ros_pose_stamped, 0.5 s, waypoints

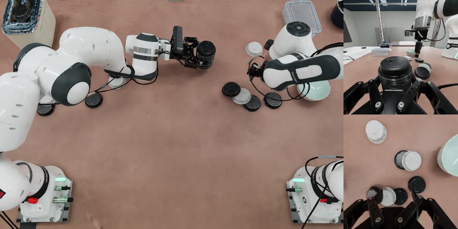R 415 -360 79, 0 -2 -100, -44 -90 2, 89. L 552 -128 102, 1 -97 -22, -100 -1 0, 84. Camera -97 15 1034, 36 1 -93, 0 -100 -1
right_pose: {position: {x: 0.4153, y: -0.3605, z: 0.0793}, orientation: {x: 0.974, y: -0.225, z: 0.003, w: 0.009}}
right_gripper: {position: 0.0885}
left_pose: {position: {x: 0.5516, y: -0.1281, z: 0.1018}, orientation: {x: 0.557, y: -0.549, z: 0.444, w: 0.438}}
left_gripper: {position: 0.0841}

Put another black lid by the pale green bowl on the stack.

right_pose: {position: {x: 0.3707, y: -0.4309, z: 0.0306}, orientation: {x: 0.969, y: -0.247, z: 0.000, w: 0.001}}
right_gripper: {position: 0.0888}
left_pose: {position: {x: 0.5519, y: -0.1279, z: 0.1020}, orientation: {x: 0.557, y: -0.549, z: 0.444, w: 0.438}}
left_gripper: {position: 0.0729}
